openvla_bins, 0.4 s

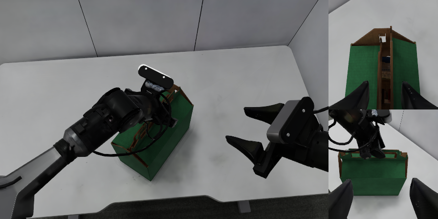R 144 31 478, -68 -24 69, 58 -75 31, 60. L -12 -8 671, 32 -4 95, 82 52 -25, 33. Camera 845, 0 -45 -89

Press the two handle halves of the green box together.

128 128 128 128 128 128 154 122 135 148 120 121 130 86
